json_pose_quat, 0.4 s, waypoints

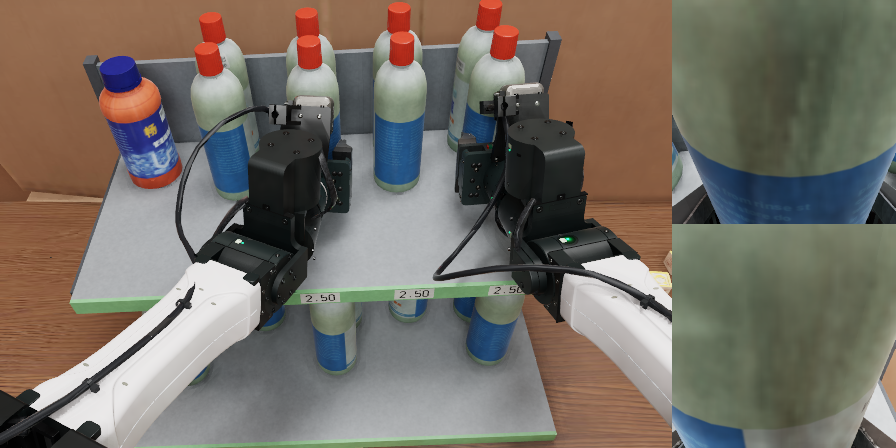R 544 -136 334, 97 9 -21, 10 -100 0, 57. L 534 74 332, 97 -8 -21, -9 -100 -1, 58. Camera -9 8 793, 67 6 -74, 4 -100 -5
{"right": {"position": [0.544, -0.136, 0.334], "rotation": [0.029, -0.777, -0.037, -0.627], "gripper": 0.057}, "left": {"position": [0.534, 0.074, 0.332], "rotation": [0.023, 0.778, -0.038, 0.627], "gripper": 0.058}}

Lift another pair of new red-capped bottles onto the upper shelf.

{"right": {"position": [0.543, -0.136, 0.331], "rotation": [0.027, -0.773, -0.034, -0.632], "gripper": 0.079}, "left": {"position": [0.535, 0.073, 0.329], "rotation": [0.022, 0.773, -0.035, 0.632], "gripper": 0.080}}
